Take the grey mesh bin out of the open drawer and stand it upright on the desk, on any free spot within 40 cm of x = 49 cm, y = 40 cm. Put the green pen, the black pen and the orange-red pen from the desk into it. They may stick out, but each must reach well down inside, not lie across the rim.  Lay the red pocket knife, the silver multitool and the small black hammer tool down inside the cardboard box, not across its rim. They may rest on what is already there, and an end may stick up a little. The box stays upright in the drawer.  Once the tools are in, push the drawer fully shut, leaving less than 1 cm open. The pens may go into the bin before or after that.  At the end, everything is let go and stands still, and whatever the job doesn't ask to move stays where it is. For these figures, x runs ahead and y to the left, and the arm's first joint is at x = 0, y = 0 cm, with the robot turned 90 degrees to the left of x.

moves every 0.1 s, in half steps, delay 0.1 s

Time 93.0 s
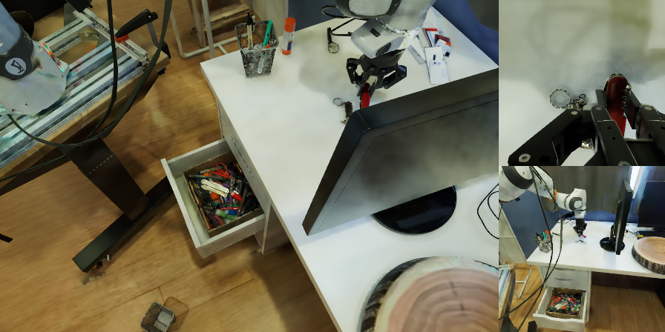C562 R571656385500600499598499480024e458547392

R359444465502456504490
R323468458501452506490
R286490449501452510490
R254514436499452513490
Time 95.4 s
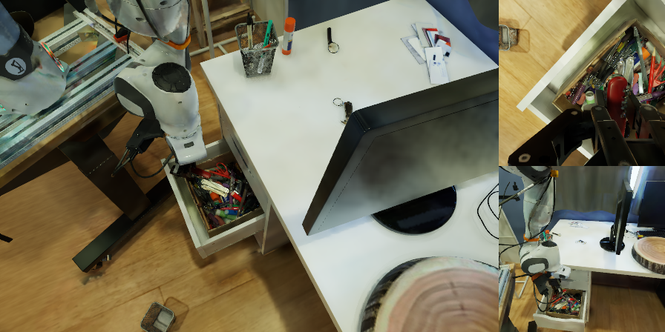C562 R458702351494600494536507593024e455533360

R549692479501500491490
R548664476501500491490
R547644475502500489490
R544616478501500491490
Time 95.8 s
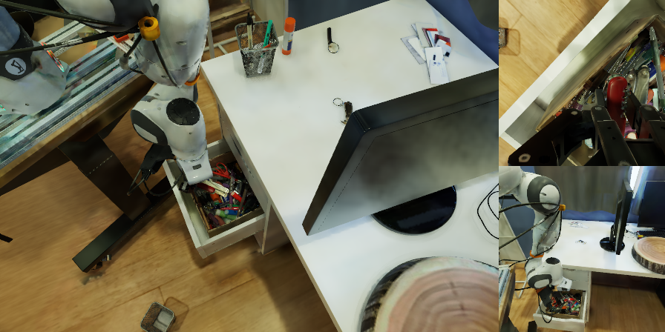C562 R458725351494600495535507593024e458557358

R543596480501500491490
R542576482501502491490
R538562484503502492490
R536546485503502492490
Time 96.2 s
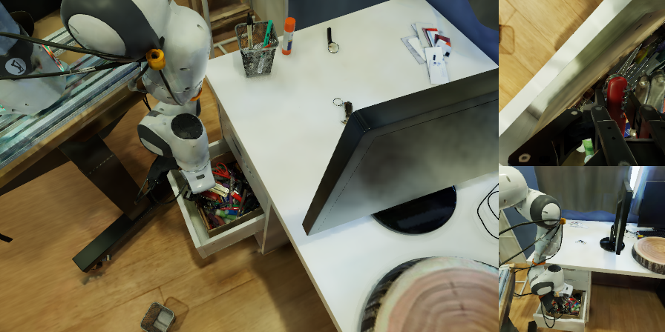C562 R459736350495600494535507593024e457568358

R533534485502502494490
R533526485502502494490
R532520487502502494490
R531520489
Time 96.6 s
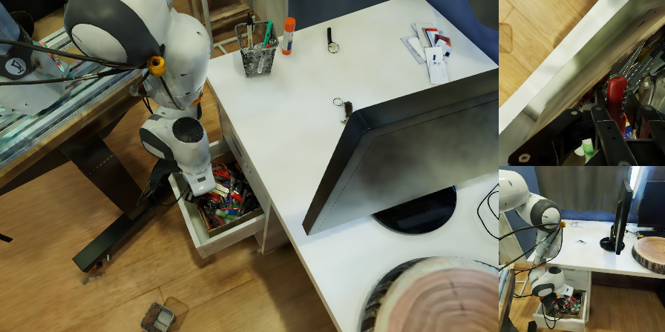C562 R460739350496600494535507593024e457571358

R529520488
R525518490
R517514492
R509510496
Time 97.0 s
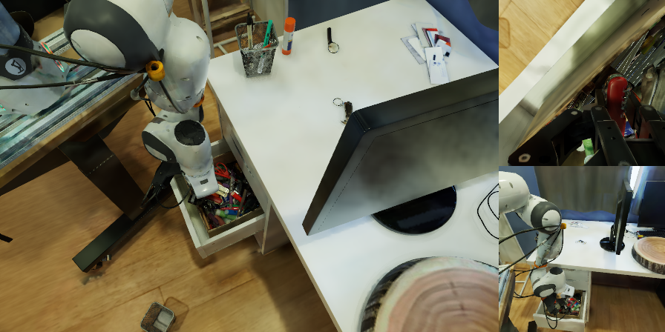C562 R463740348498600494536506593024e456573357

R506504502
R501500506
R500496507
R500496507
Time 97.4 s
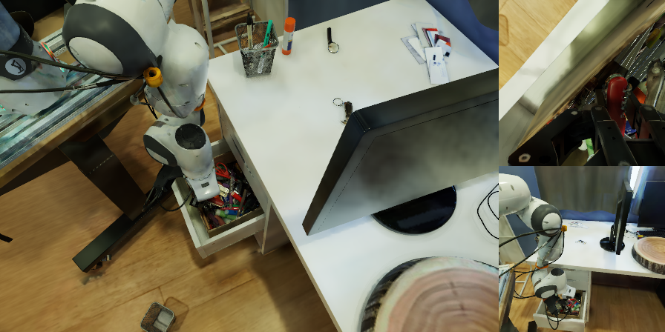C562 R464742347499600494536506593024e456574356

R498496506
R498496503
R499496502
R498494499
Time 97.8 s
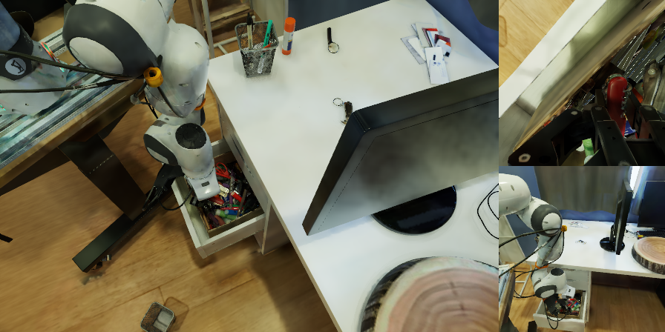C562 R464742348498600495536505593024e456574356

R500494500
R500494500
R498498499
R498502499
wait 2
R499502497500500500514
R499502497500500500514
R499502497500500500514
R501502498500500500506
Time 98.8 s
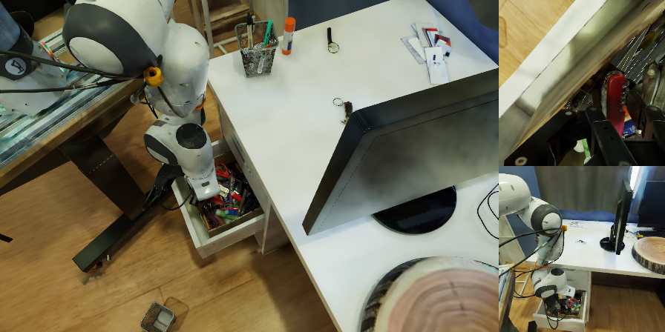C562 R464742348498600495536505593035e456574356

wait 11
R499488502
R499476502
R499440502
R500406504
R500356507
